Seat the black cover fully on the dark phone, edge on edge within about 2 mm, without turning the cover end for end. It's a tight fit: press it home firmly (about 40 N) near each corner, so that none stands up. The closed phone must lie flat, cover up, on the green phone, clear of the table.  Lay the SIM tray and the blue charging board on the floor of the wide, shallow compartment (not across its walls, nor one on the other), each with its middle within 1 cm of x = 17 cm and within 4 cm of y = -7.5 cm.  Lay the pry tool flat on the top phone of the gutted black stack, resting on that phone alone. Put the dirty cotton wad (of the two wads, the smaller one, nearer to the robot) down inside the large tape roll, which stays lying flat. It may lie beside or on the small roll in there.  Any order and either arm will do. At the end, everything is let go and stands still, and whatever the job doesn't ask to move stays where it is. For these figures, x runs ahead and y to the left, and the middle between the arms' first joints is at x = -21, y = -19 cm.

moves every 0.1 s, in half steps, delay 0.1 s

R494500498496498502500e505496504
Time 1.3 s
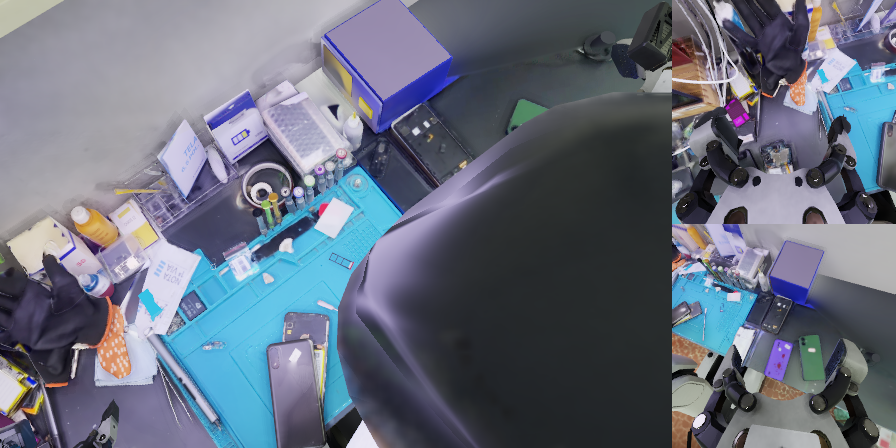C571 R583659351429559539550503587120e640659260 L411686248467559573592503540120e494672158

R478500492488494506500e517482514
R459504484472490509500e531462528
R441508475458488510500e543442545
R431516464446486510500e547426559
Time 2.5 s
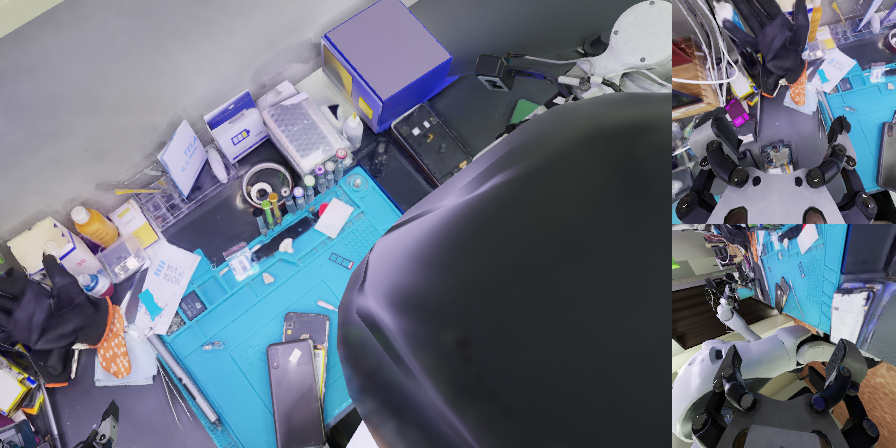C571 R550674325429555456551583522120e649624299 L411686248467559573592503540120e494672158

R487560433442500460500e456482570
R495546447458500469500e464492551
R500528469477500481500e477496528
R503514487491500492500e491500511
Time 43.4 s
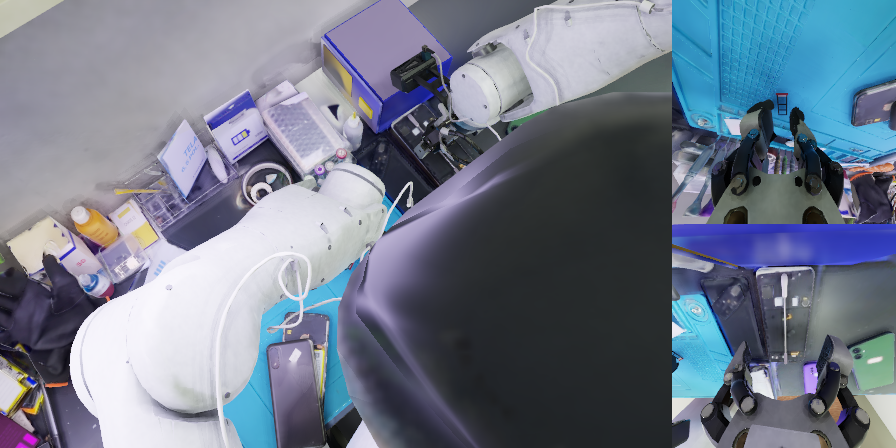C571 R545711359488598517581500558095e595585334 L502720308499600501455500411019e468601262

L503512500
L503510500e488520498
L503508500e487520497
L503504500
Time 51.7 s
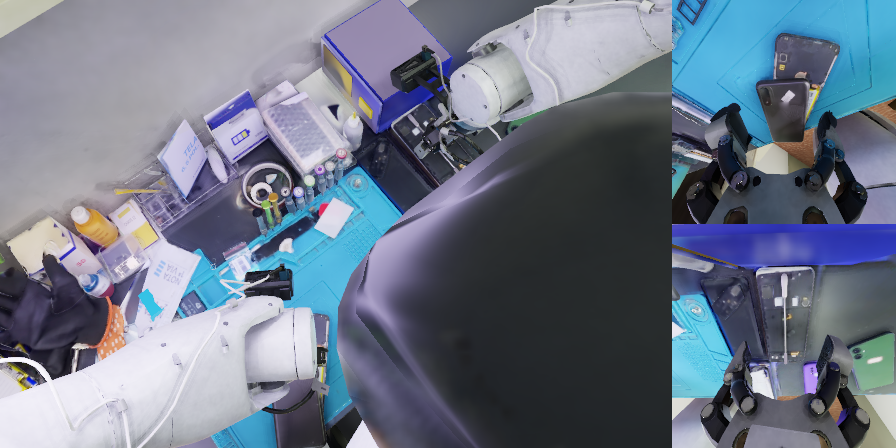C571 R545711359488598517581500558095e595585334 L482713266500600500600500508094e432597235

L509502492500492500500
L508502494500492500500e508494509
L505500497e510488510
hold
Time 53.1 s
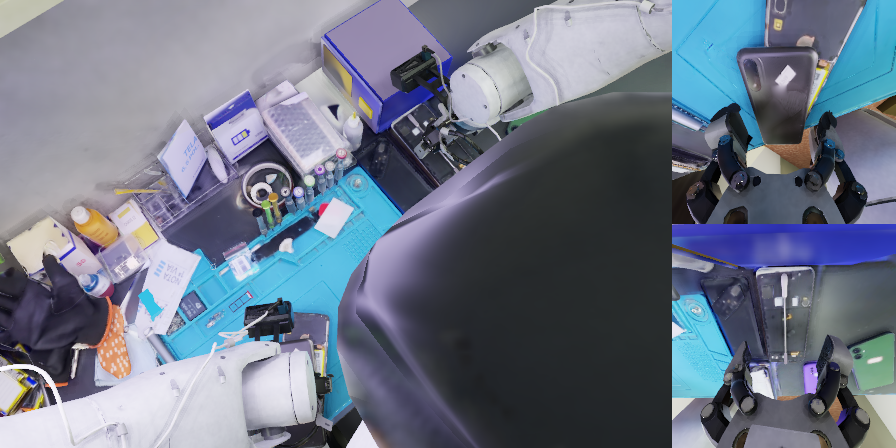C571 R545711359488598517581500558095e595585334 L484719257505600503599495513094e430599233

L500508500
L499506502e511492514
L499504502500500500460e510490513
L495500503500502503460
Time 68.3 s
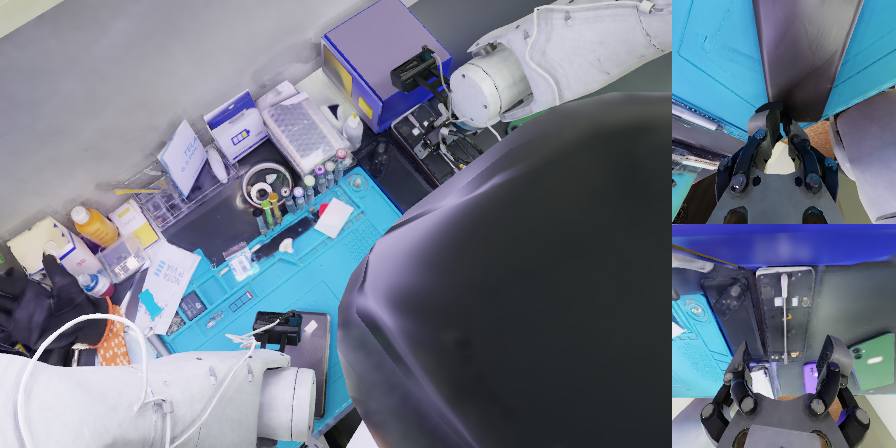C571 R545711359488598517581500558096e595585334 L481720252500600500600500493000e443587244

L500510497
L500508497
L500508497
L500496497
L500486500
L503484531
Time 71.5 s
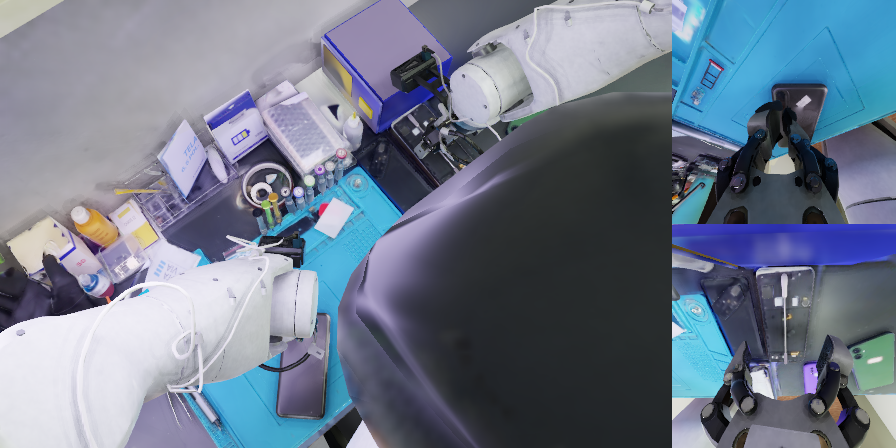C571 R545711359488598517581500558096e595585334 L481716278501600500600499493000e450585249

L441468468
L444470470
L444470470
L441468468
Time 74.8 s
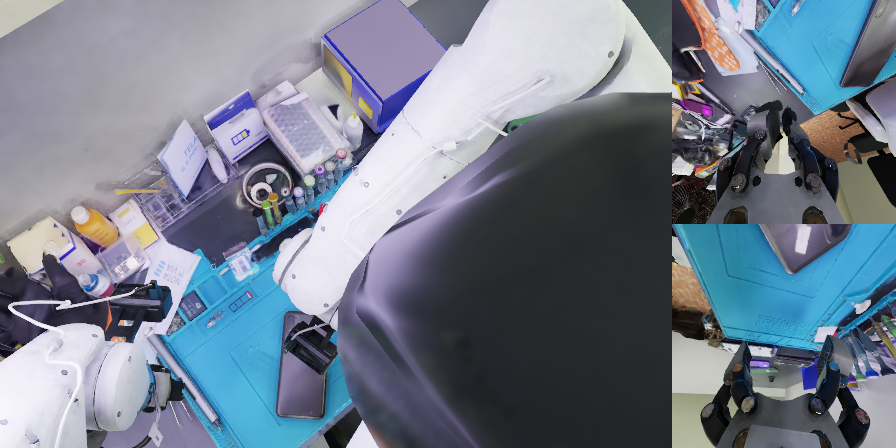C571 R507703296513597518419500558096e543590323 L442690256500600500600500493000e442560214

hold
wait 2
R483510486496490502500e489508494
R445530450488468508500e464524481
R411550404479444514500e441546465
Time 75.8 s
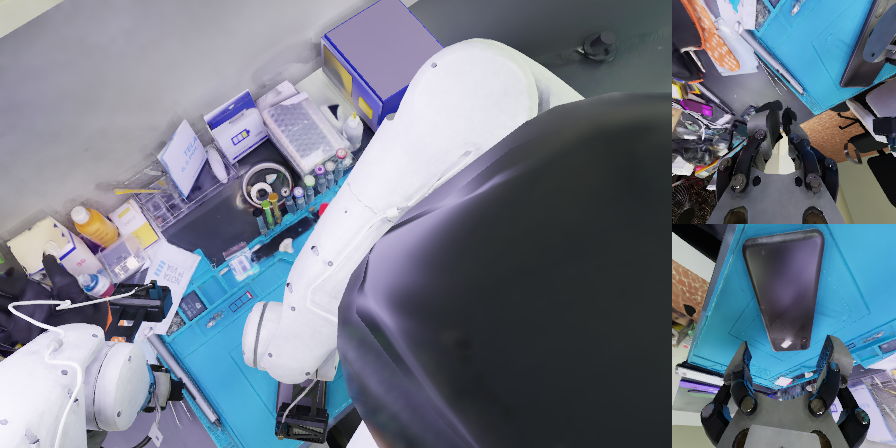C571 R488715270500600502401500511096e529601313 L442690256500600500600500493000e442560214

R495504493
hold
hold
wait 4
R502500488500500500460
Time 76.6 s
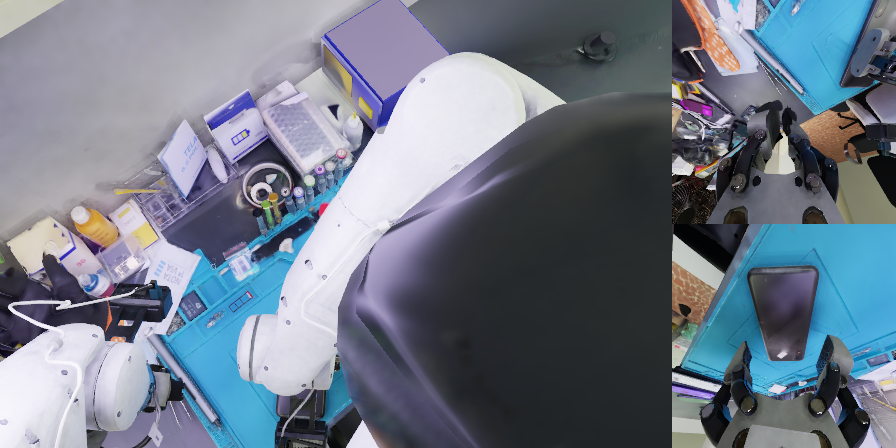C571 R487716267500600500400500507096e527603311 L442690256500600500600500493000e442560214

R506502477500500500460
R508502478500498500460
R510500478500498500460
R510500475501500498460
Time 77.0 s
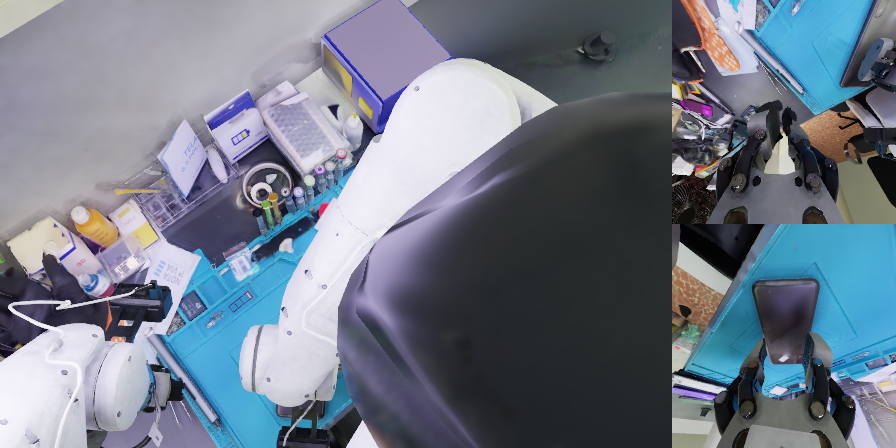C571 R487716264499600500400499508044e526603310 L442690256500600500600500493000e442560214

R510500478500498497463
R506502479500498500479
R506502479500500500495
R509500476
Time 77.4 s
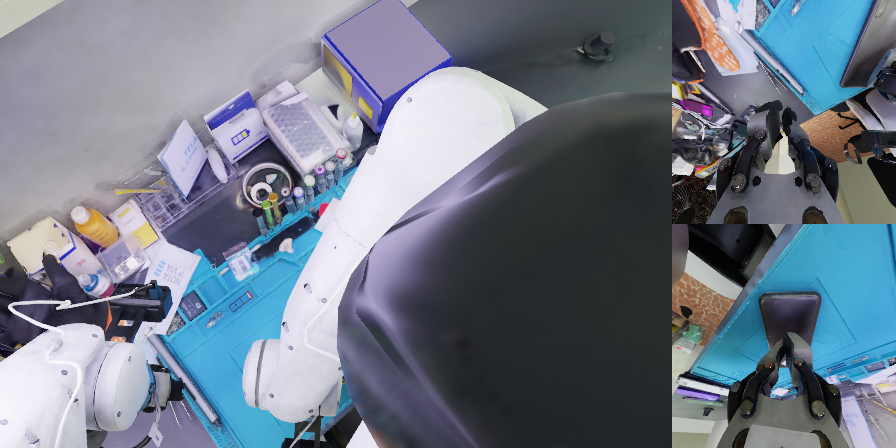C571 R488716260499600501400499508000e525604308 L442690256500600500600500493000e442560214

R509500479
R508500481
R510502482
R508500484
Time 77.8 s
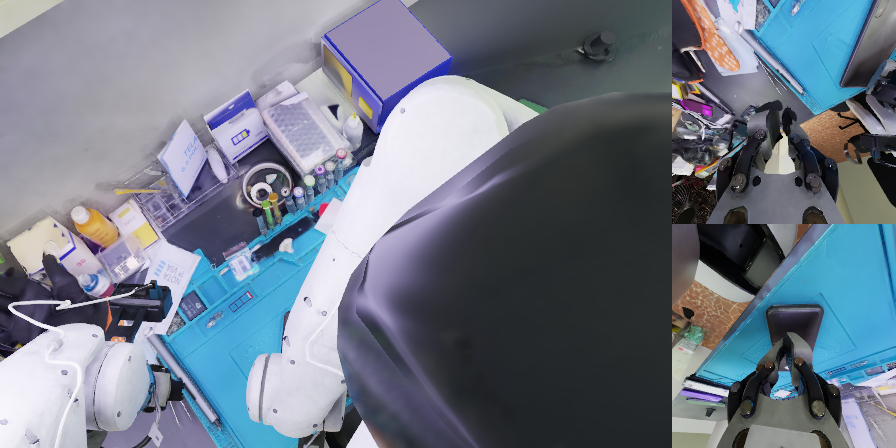C571 R490717257500600500400500508000e524604307 L442690256500600500600500493000e442560214

R506500489
R503502490
R503504490
R505504491
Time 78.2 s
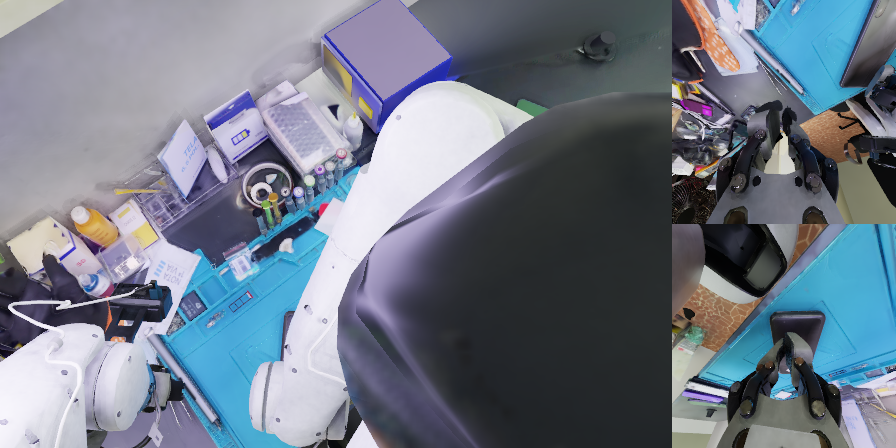C571 R490717254500600500400500507000e523605306 L442690256500600500600500493000e442560214

R503504493
R503504493
R503504493
R503504493
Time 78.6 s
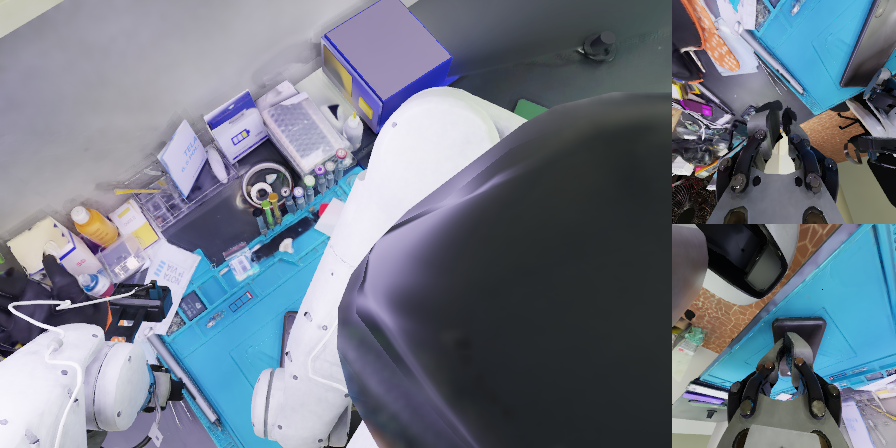C571 R491718252500600500400500507000e522606305 L442690256500600500600500493000e442560214

R504502495
R503504500
R502506501
R500508500
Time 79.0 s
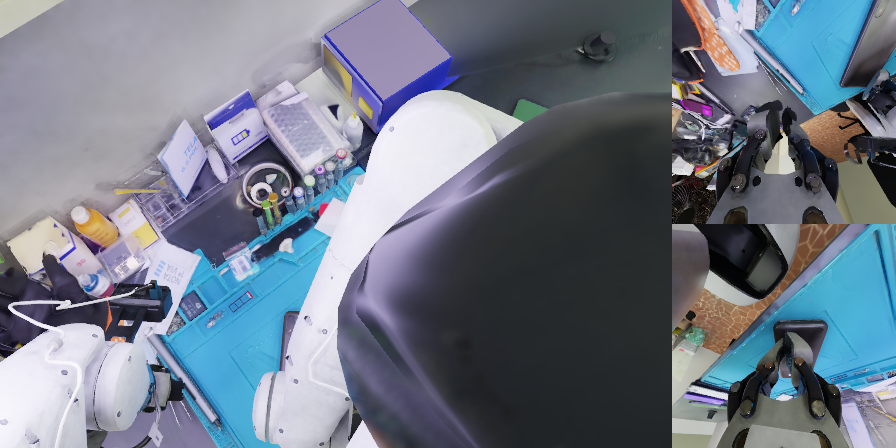C571 R491719252500600500400500507000e522606304 L442690256500600500600500493000e442560214

R501506498
R501506498
R503508500
R503508500
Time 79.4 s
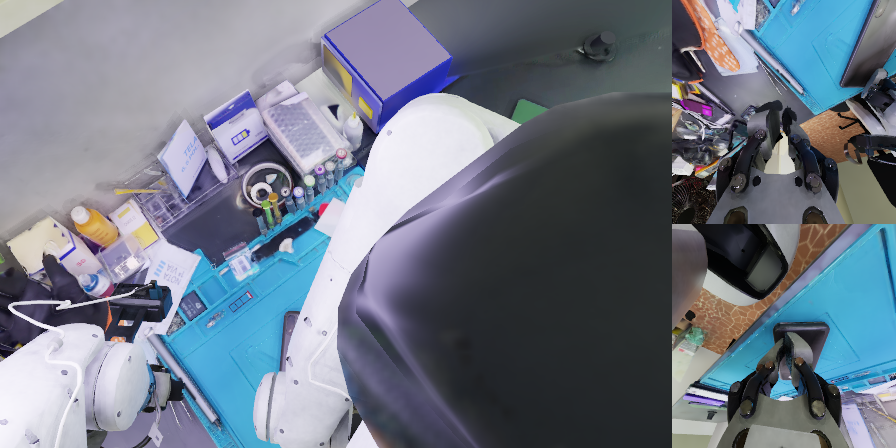C571 R491720252500600500400500507000e522607304 L442690256500600500600500493000e442560214

R503506500
R503506500
R503506500
R503506500
R503506500
R503506500
R503506500
R503506500
R503506500
R503506500
R503506500
R503506500
R503506500
R503506500
R503506500
R503508500
R503508500
R504508498
R504508498
R503508500
R503508500
R504508498
R504508498
R503508500
R503508500
R504508498
R504508498
R503508500
R503508500
R504506501
R503504503
R503504505
R504504508
R504504511
R504504511
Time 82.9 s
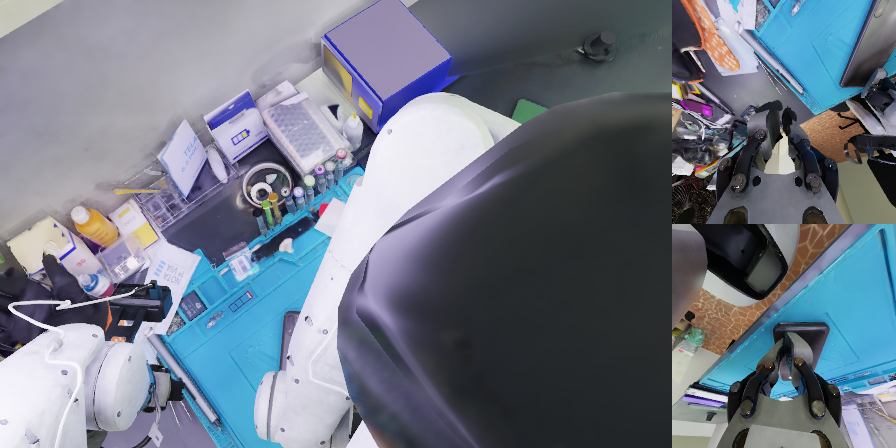C571 R491720252500600500400500507000e522607304 L442690256500600500600500493000e442560214

R504504514
R503506518
R504506521
R504506521
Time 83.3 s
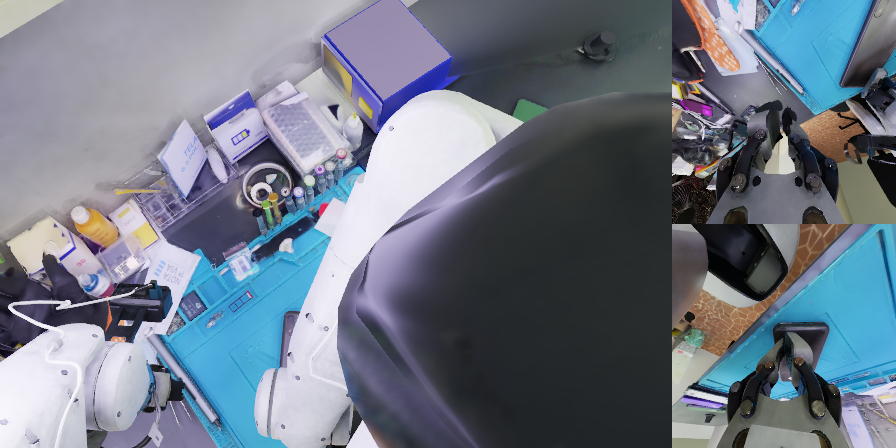C571 R491720252499600498400500507000e522607305 L442690256500600500600500493000e442560214

R505506522
R507504523
R505504522
R505504517
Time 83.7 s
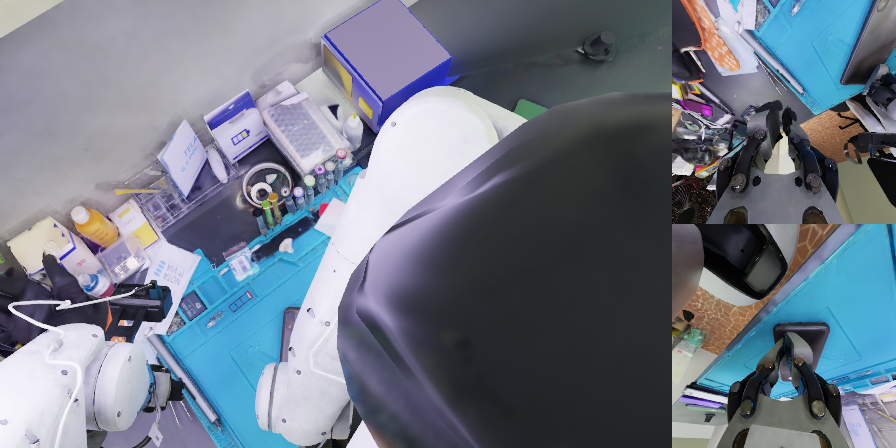C571 R491720254499600499400499507000e523607306 L442690256500600500600500493000e442560214

R505504509
R506506508
R505506507
R505504507
R506504508
R505504507
R505504507
R505504507
R505504507
R505504507
R506504508
R505504507
R505504507
R505504507
R505504507
R505506504
R504506501
R503506500
R504506501
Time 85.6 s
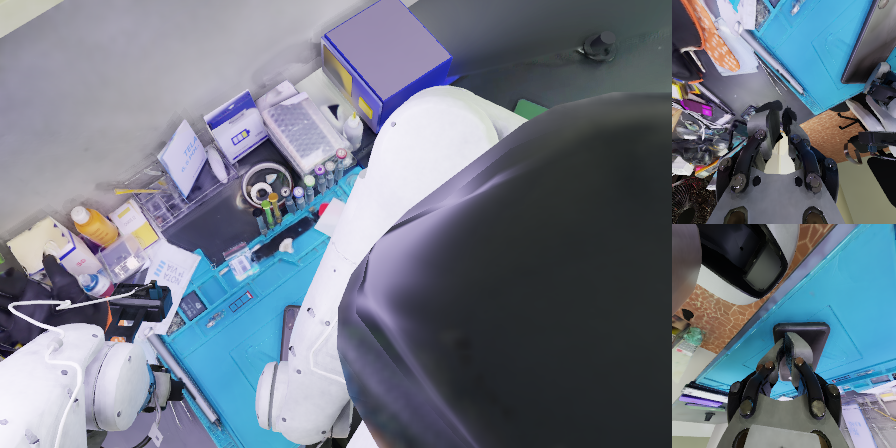C571 R491720254499600500400499507000e523607306 L442690256500600500600500493000e442560214

R504506501
R504506501
R504506501
R504506501
R504506501
R504506501
R504506501
R504506501
R504506501
R504506501
R504506501
R504506501
R502496501
R500486500
R496484512500500500540
R491488524500500500540
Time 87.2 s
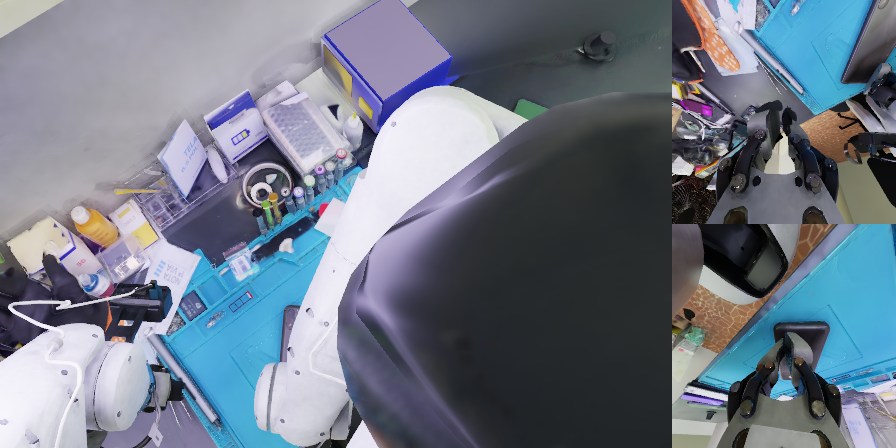C571 R491719254500600500400500507005e523606306 L442690256500600500600500493000e442560214

R493492528500500500540
R493494525502500501540
R493494525502500501540
R495494522500500500539
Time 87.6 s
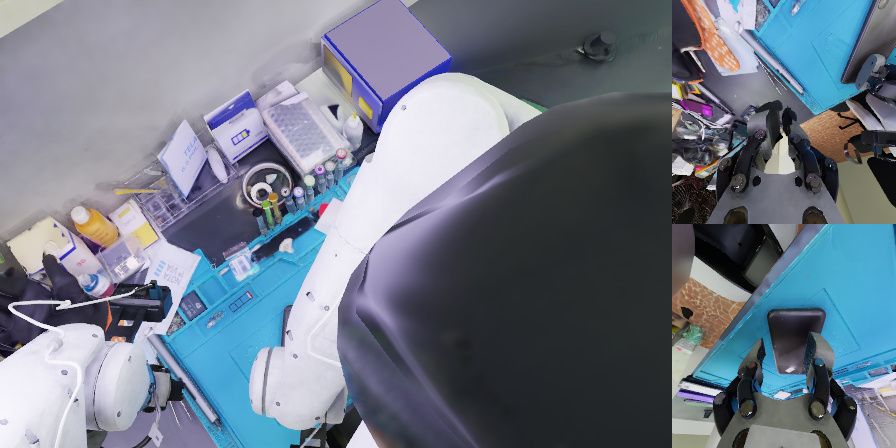C571 R490718259499600500400499507064e525605308 L442690256500600500600500493000e442560214

R494496521500500500523
R495496519500500500509
R495496519
R495494516
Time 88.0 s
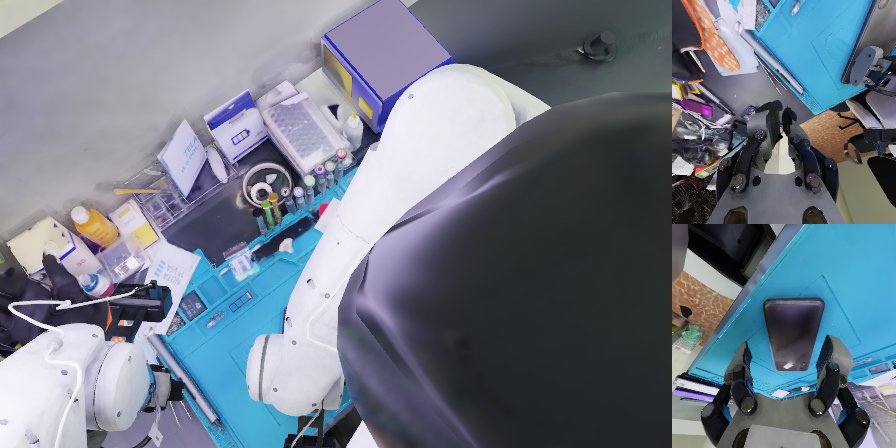C571 R489717262500600499400500507095e526604310 L442690256500600500600500493000e442560214

R496496515
R496496515
R496496515
R496496512
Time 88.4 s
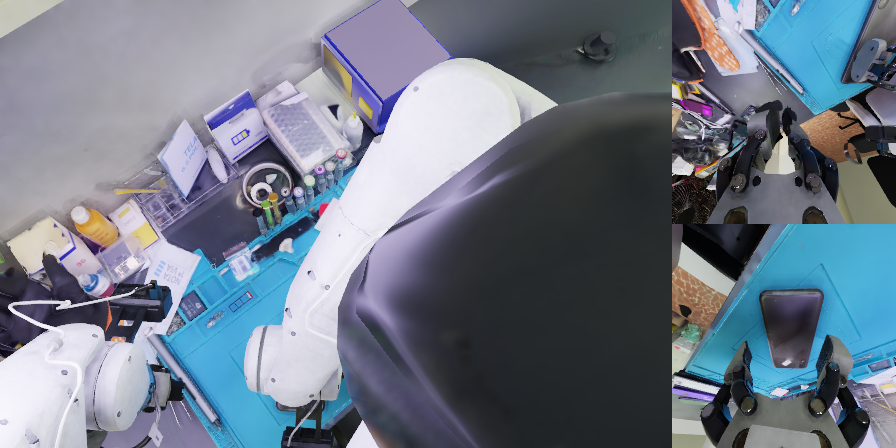C571 R488717264500600499400500507095e527603311 L442690256500600500600500493000e442560214

R497496510
R497496510
R496496512
R496496512
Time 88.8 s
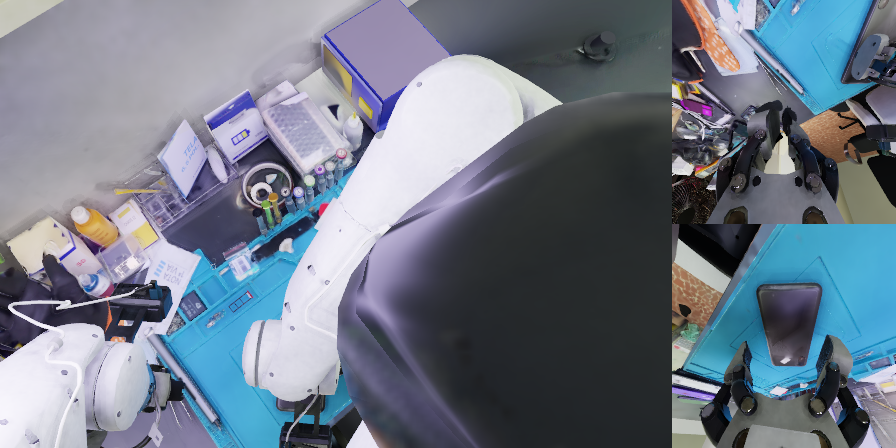C571 R488717265500600499400500507095e527603311 L442690256500600500600500493000e442560214

R496498512
R497498510
R497496510
R498496512
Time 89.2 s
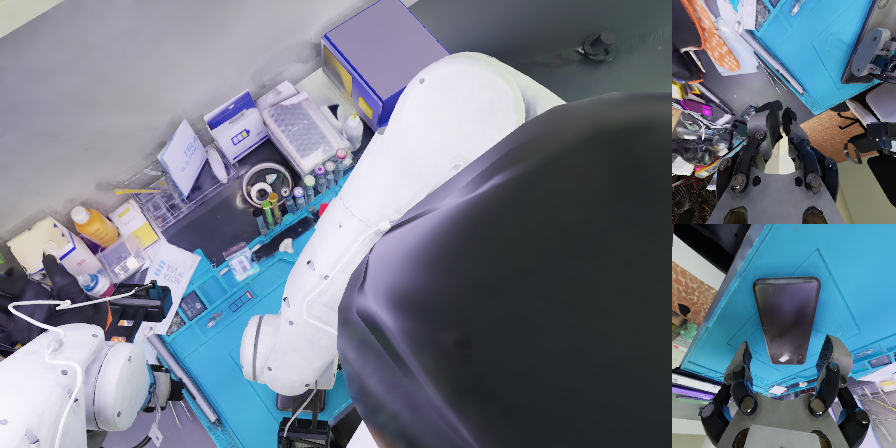C571 R487716267500600500400500507095e528603312 L442690256500600500600500493000e442560214

R497496513
R496496512
R497496507
R498498506
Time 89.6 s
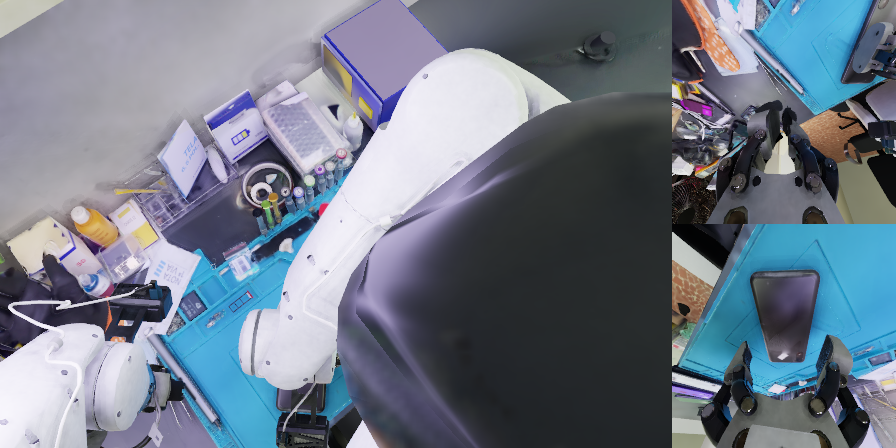C571 R487716268500600500400500507095e528602312 L442690256500600500600500493000e442560214

R499498504
hold
hold
hold
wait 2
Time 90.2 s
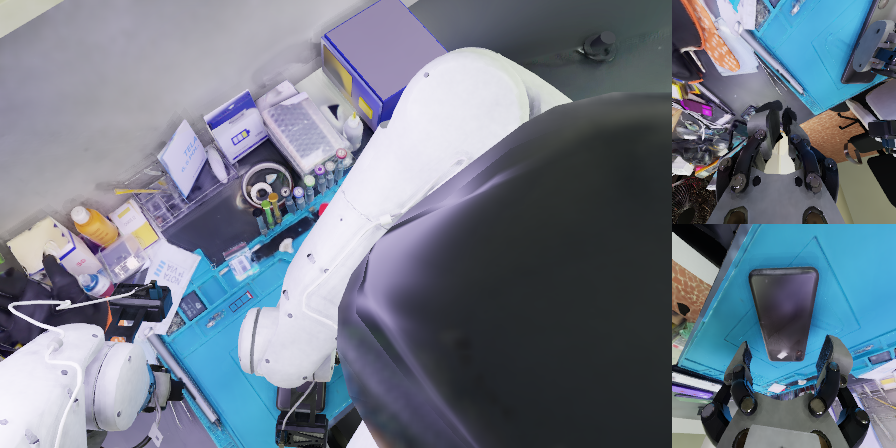C571 R487716269500600500400500507095e528602312 L442690256500600500600500493000e442560214

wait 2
R500510500
R501518498
R503516497
R504516495
R500518497
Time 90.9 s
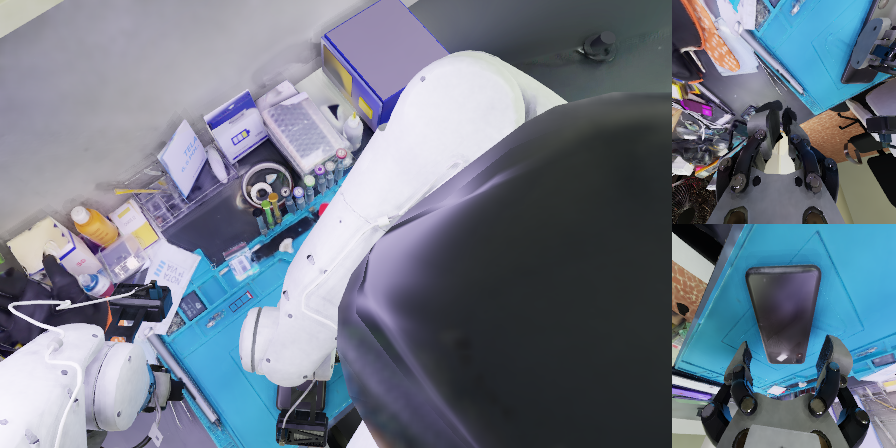C571 R487718269499600500400499507095e528604312 L442690256500600500600500493000e442560214

R501520496
R501516496
R503516497
R501510496e492498488
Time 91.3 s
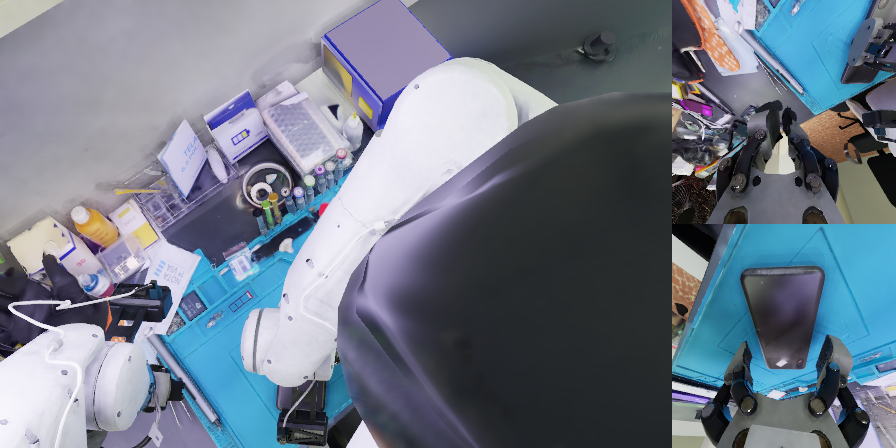C571 R487721270499600500400499507095e527606312 L442690256500600500600500493000e442560214

R501508496e492496488
hold
R500502500502500501460
R500502497500500500460
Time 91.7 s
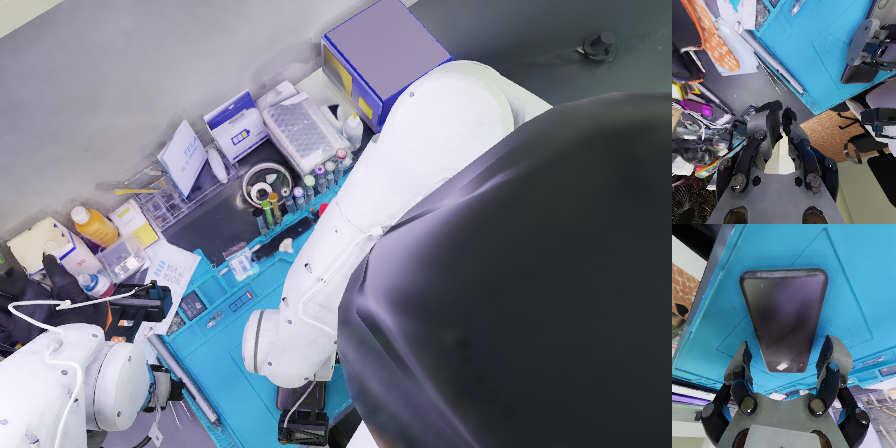C571 R487722269500600500400500507088e526605311 L442690256500600500600500493000e442560214

R501502498501498498473
R501502498501498498480
R501502498500500500480
R501500498500500500480
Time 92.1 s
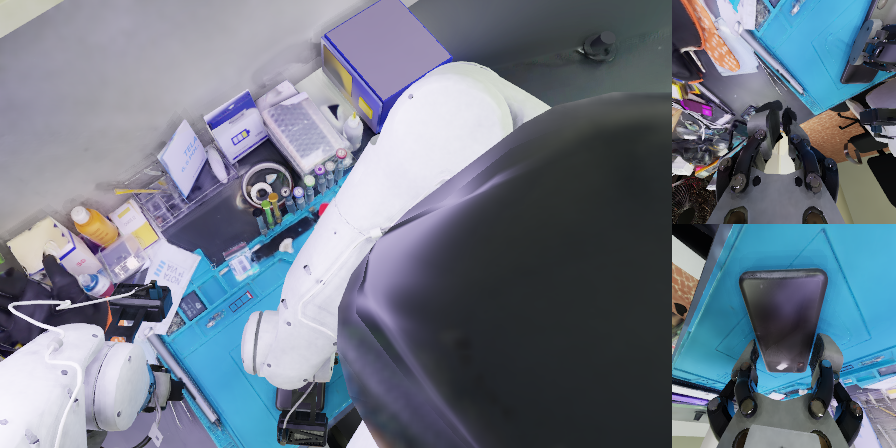C571 R487722269500600500400500507075e526605310 L442690256500600500600500493000e442560214

R501488498
R501476498
R497468500
R496476502
R499488502
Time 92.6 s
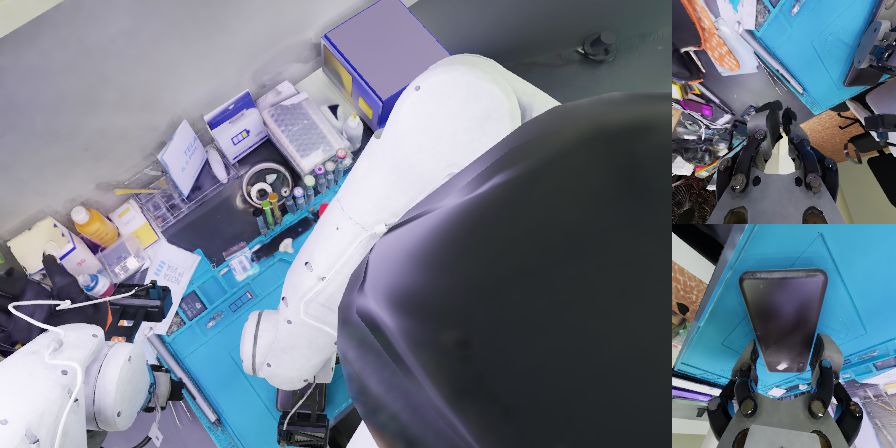C571 R487719269500600500400500507075e527603311 L442690256500600500600500493000e442560214

R500496500
hold
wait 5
R531484541501510493490e520474519
R604448610504532480490e569418551
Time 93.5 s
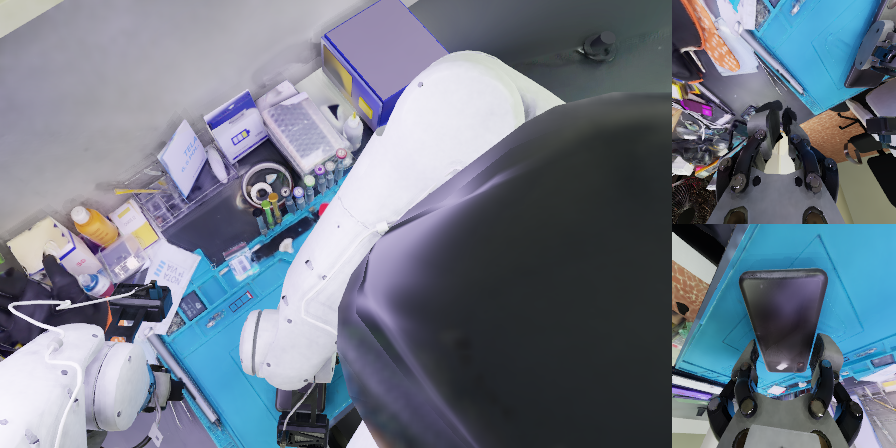C571 R488717270501600500400501508075e529600312 L442690256500600500600500493000e442560214

R657414643501548473490e618380565
R634420601498542480490e610398546
R560460541498520493490e556450517
R514490509
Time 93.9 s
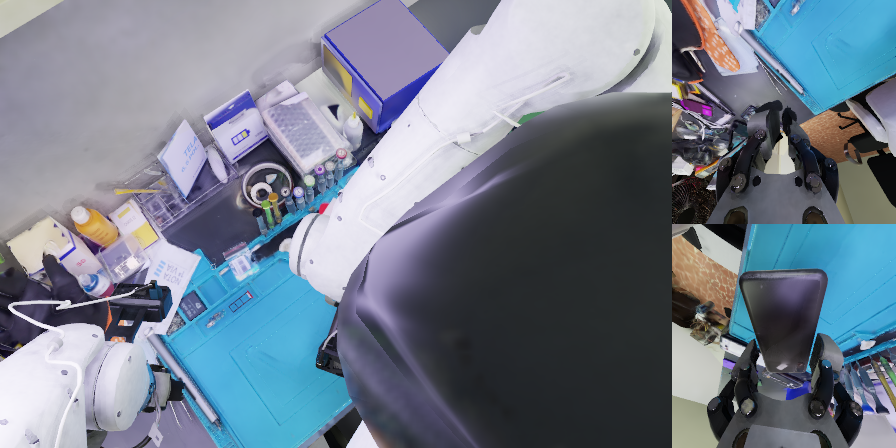C571 R512704290515599497407515534075e545584321 L442690256500600500600500493000e442560214

hold
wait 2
R504502508500504500490e503498500
R505502538503514500490e515494507
R512502580507528501490e533490517
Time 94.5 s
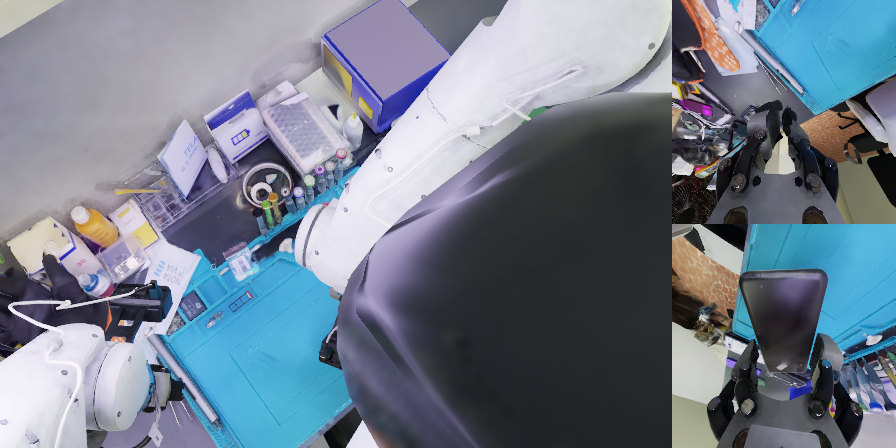C571 R514703292515599496408516537075e548582322 L442690256500600500600500493000e442560214

R519504619509542502490e551488523
R537504648510554503490e565486527
R557502668512564504490e581484527
R583500676511572506490e594486527
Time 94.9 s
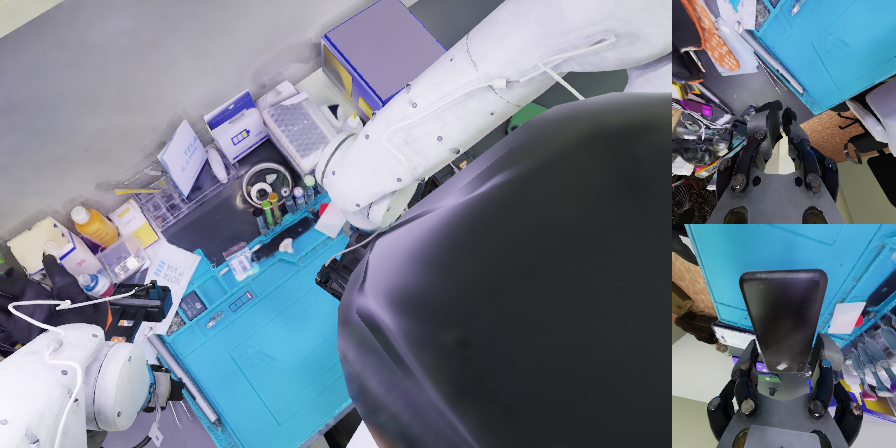C571 R520704316513599497424512564075e559580326 L442690256500600500600500493000e442560214

R609502676511576506490e603490525
R635504669511578506490e609496519
R656510647509578508490e611502513
R670516623508578506490e610508507
